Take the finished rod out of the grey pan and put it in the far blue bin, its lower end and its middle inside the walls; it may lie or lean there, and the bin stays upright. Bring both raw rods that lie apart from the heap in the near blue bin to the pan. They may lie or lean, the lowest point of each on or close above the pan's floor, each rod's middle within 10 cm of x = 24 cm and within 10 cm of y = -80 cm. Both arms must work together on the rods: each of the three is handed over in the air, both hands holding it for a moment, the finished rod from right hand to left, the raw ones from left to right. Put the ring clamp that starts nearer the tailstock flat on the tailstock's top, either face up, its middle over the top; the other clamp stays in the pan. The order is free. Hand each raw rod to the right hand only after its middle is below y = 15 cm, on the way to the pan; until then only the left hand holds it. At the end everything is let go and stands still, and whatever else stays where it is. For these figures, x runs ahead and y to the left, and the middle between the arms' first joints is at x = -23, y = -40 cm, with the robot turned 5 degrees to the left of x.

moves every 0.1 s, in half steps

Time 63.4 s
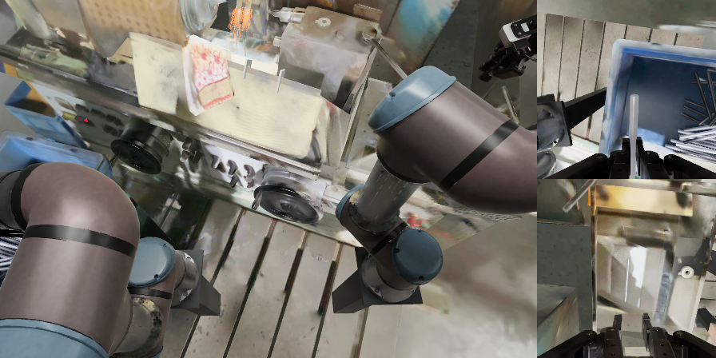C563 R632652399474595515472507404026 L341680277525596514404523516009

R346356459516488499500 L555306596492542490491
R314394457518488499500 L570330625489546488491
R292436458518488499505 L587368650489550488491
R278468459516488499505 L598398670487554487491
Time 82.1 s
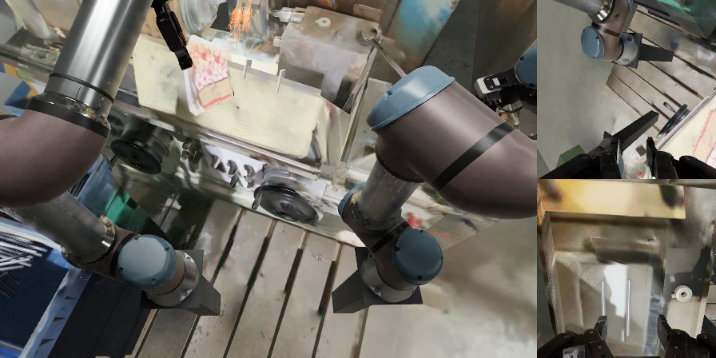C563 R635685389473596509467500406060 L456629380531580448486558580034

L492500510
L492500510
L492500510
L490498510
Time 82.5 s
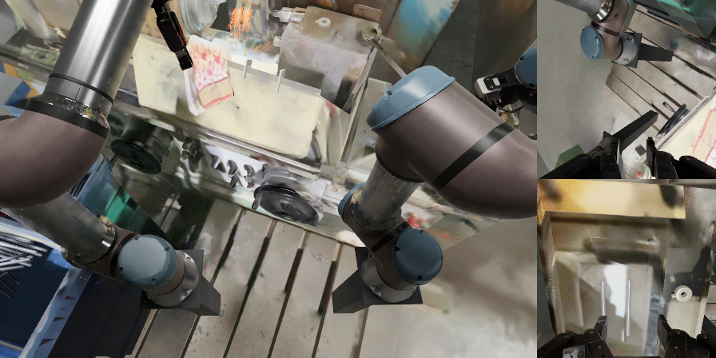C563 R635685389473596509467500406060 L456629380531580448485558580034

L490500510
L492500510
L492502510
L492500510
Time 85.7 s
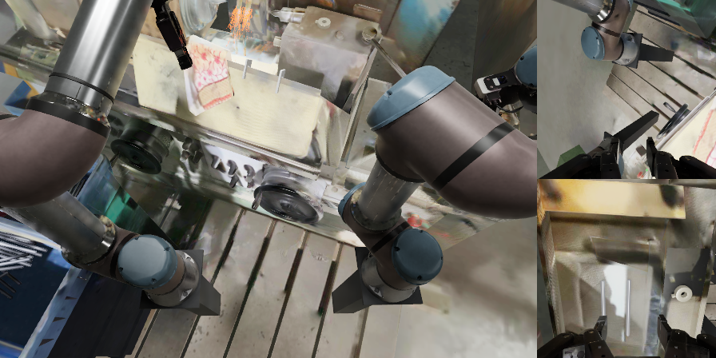C563 R635685389473596509467500406060 L456629380531580448486558580034

L492500510
L492500510
L490500510
L490500510
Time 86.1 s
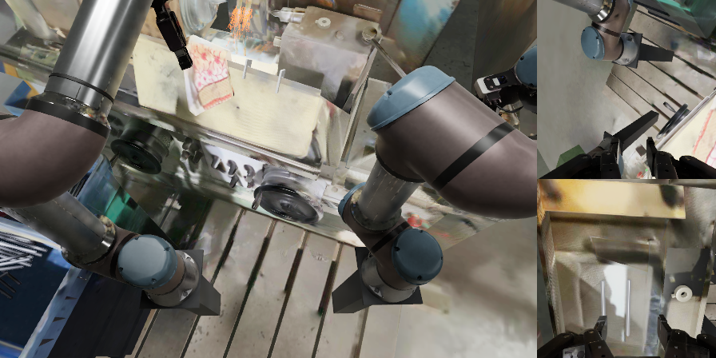C563 R635685389473596509467500406060 L456629380531580448486558580034

L492500510
L492502510
L492500510
L490500510
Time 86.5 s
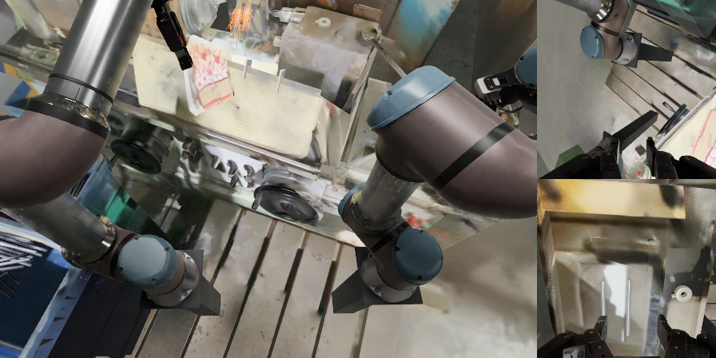C563 R635685389473596509467500406060 L456629380531580448485558580034

L490500510
L492500510
L492500510
L492500510
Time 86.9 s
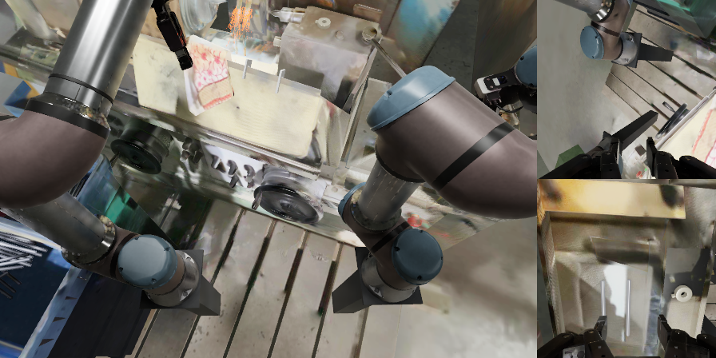C563 R635685389473596509467500406060 L456629380531580448485558580034

L490500510
L490500510
L492500510
L492502510
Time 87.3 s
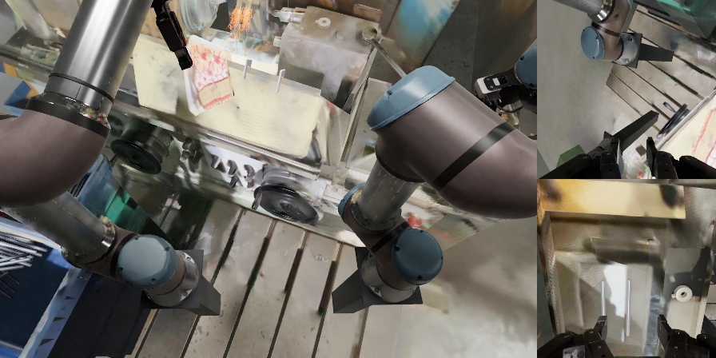C563 R635685389473596509467500406060 L456629380531580448485558580034

L492500510
L490500510
L490500510
L492500510
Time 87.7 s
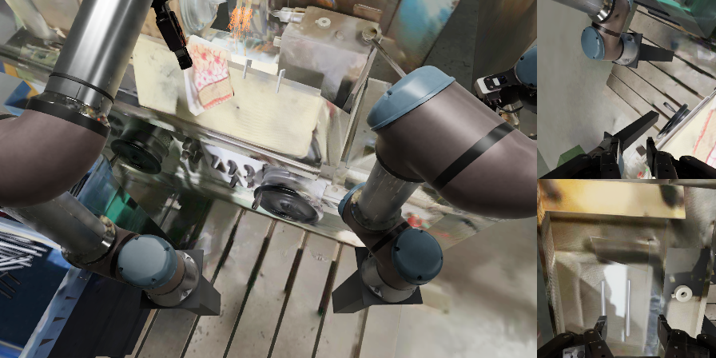C563 R635685389473596509467500406060 L456629380531580448486558580034

L492502510
L492500510
L490500510
L490500510
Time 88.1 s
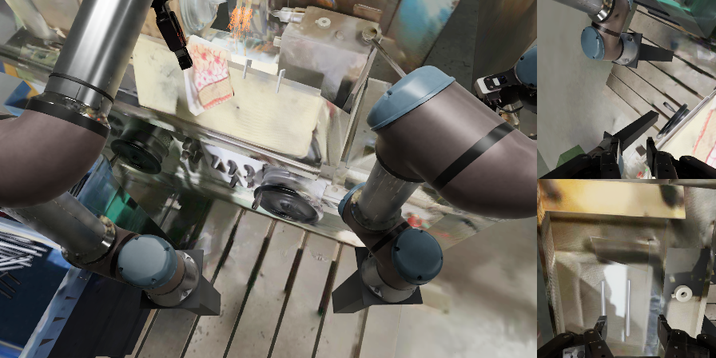C563 R635685389473596509467500406060 L456629380531580448486558580034

L492500510
L492502510
L492500510
L490500510
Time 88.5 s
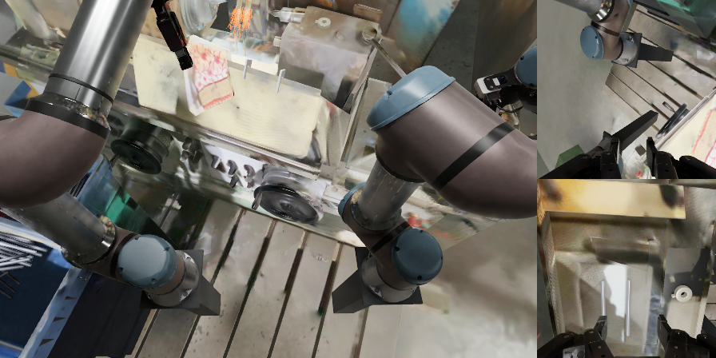C563 R635685389473596509467500406060 L456629380531580448485558580034

L490500510
L492500510
L492502510
L492500510
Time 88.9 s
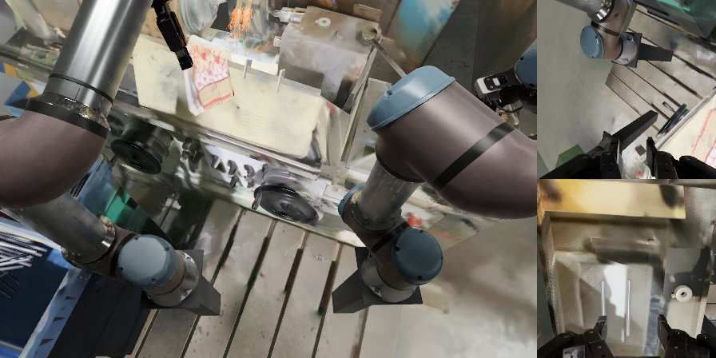C563 R635685389473596509467500406060 L456629380531580448485558580034

L490500510
L490500510
L492500510
L492502510
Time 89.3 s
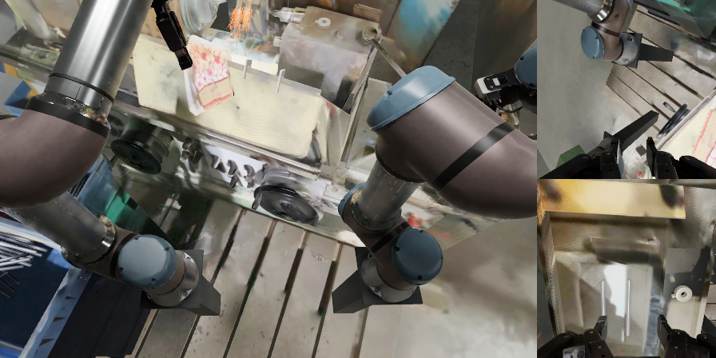C563 R635685389473596509467500406060 L456629380531580448485558580034

L492500510
L490500510
L490500510
L492500510
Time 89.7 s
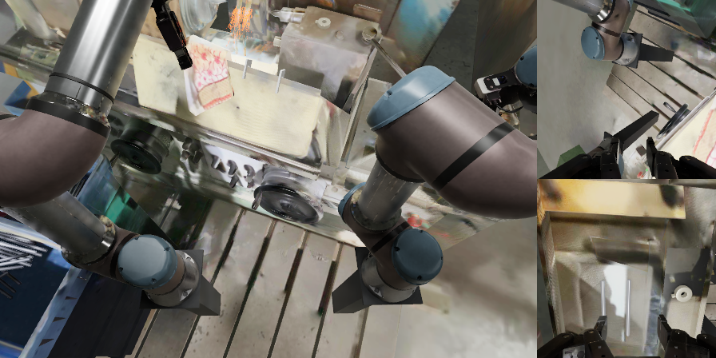C563 R635685389473596509467500406060 L456629380531580448486558580034

L492502510
L492500510
L490500510
L490500510
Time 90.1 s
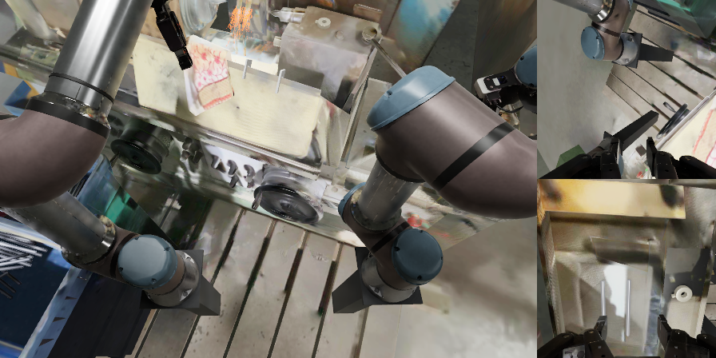C563 R635685389473596509467500406060 L456629380531580448486558580034

L492500510
L492502510
L492500510
L490500510
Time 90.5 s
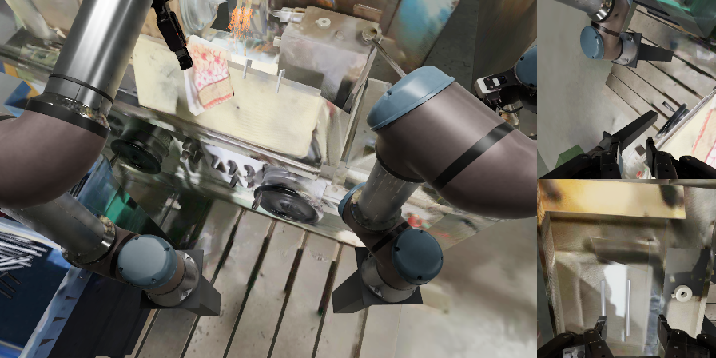C563 R635685389473596509467500406060 L456629380531580448485558580034

L490500510
L490500510
L492502510
L492500510
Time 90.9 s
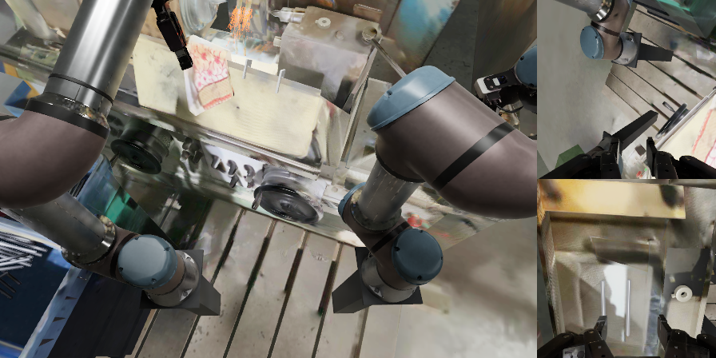C563 R635685389473596509467500406060 L456629380531580448485558580034

L490500510
L490500510
L492500510
L492502510
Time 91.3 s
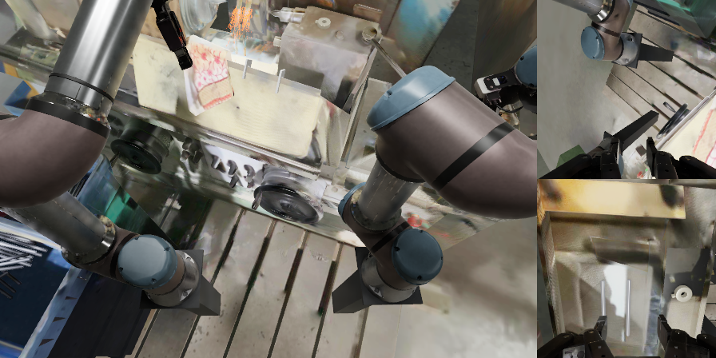C563 R635685389473596509467500406060 L456629380531580448485558580034

L492500510
L490500510
L490500510
L490500510
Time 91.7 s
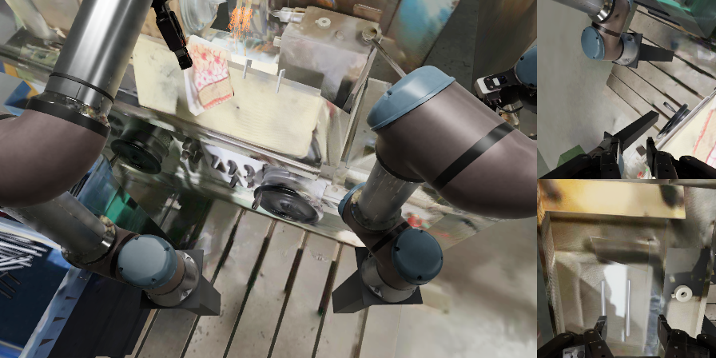C563 R635685389473596509467500406060 L456629380531580448486558580034

L492502510
L492500510
L490500510
L490500510
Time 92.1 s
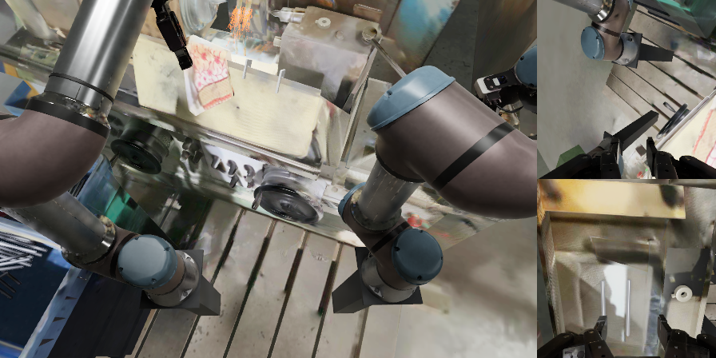C563 R635685389473596509467500406060 L456629380531580448486558580034

L490500510
L492502510
L492500510
L490500510
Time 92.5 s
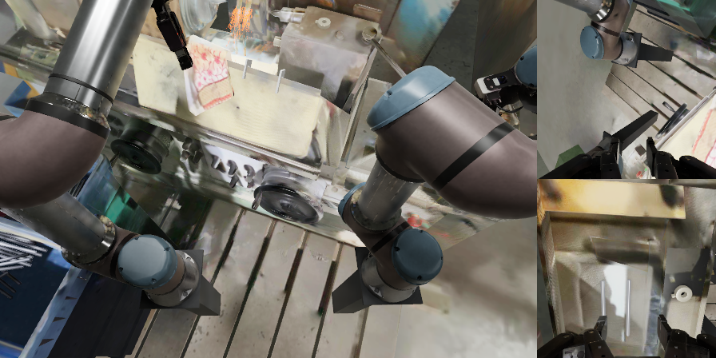C563 R635685389473596509467500406060 L456629380531580448485558580034

L490500510
L490500510
L492502510
L492500510
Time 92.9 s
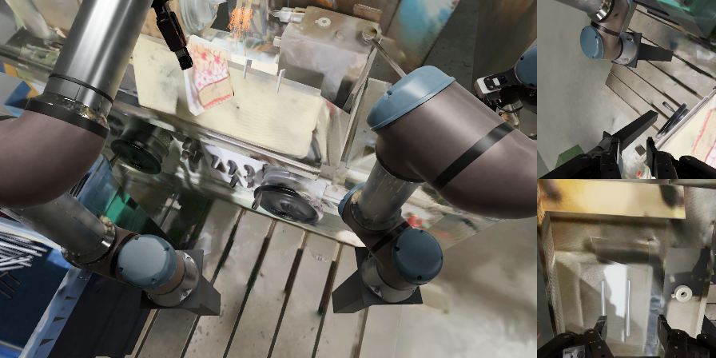C563 R635685389473596509467500406060 L456629380531580449485558580034

L490500510
L490500510
L490500510
L492502510
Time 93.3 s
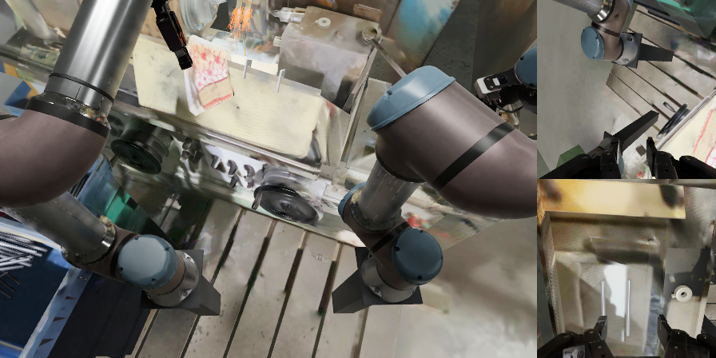C563 R635685389473596509467500406060 L456629380531580448485558580034

L492500510
L490500510
L490500510
L490500510
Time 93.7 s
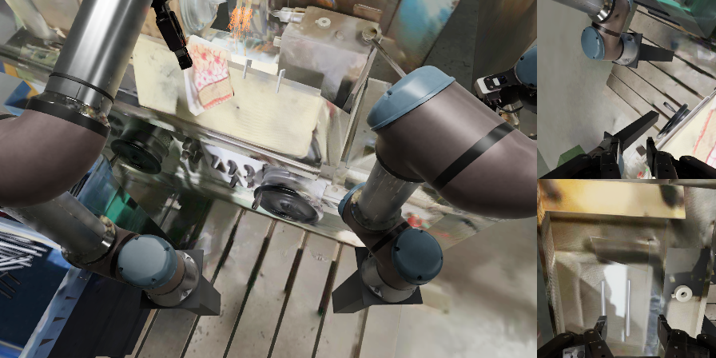C563 R635685389473596509467500406060 L456629380531580448486558580034

L492502510
L492500510
L490500510
L490500510
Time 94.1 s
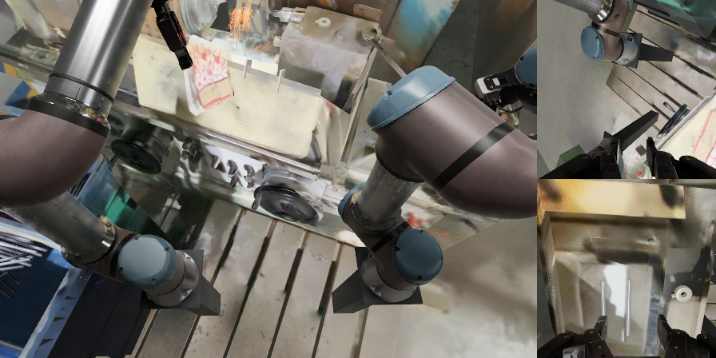C563 R635685389473596509467500406060 L456629380531580448486558580034

L490500510
L492502510
L492500510
L490500510
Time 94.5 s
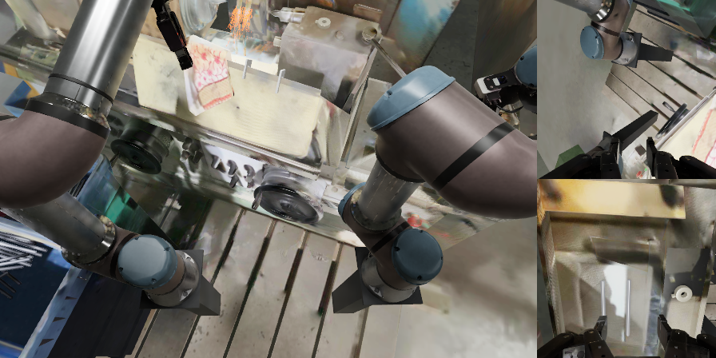C563 R635685389473596509467500406060 L456629380531580448485558580034

L490500510
L490500510
L492502510
L492500510
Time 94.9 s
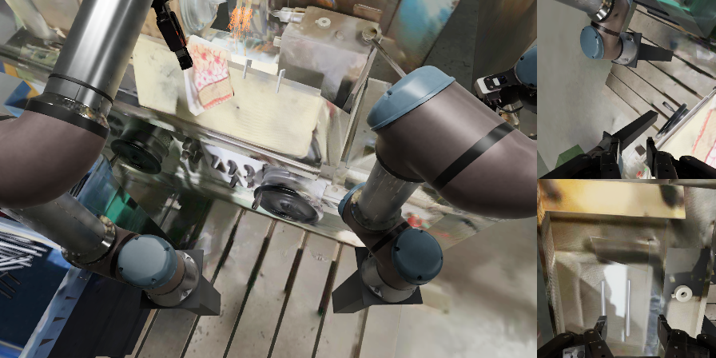C563 R635685389473596509467500406060 L456629380531580448485558580034

L490500510
L490500510
L490500510
L492502510
